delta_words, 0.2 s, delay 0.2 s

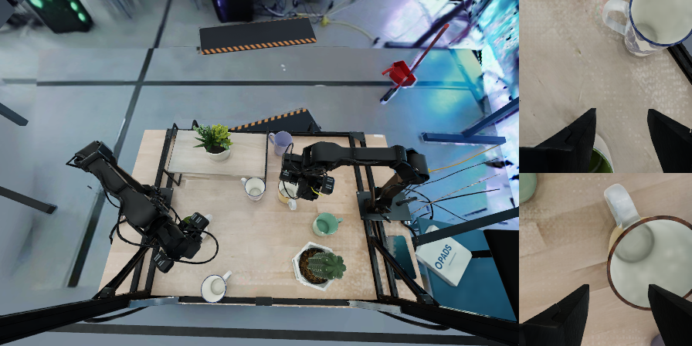R 166 765 291, -4 100 2, -95 -4 30, 40. L -215 749 60, 29 92 -28, -59 -6 -81, 36. Camera 932, 0 91 41, 100 0 0

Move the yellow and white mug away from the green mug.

R right 1 down 49 near 3 tipaway 0 open 1 L right 0 tipaway 0 open 1
